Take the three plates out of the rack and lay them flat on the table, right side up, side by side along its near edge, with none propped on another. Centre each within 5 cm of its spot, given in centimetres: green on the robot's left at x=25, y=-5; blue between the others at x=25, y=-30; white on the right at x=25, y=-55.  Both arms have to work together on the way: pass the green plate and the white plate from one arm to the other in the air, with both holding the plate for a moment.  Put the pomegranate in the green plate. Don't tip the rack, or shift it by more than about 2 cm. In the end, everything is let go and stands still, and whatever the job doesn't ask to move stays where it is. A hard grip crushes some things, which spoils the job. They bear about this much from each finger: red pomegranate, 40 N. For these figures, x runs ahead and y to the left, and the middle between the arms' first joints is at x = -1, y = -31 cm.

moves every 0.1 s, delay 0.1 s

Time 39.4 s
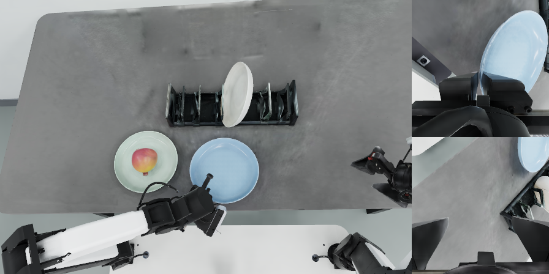C569 R582686291452582530433443548087 L488719288530587540551450571005

L505515515503502498496
L505509512502501498496
L504505509
L503503506
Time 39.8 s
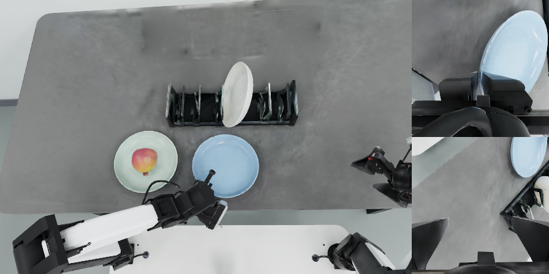C569 R582686291452582530433443548087 L488723293530586542551448569005

L502501503
hold
hold
hold
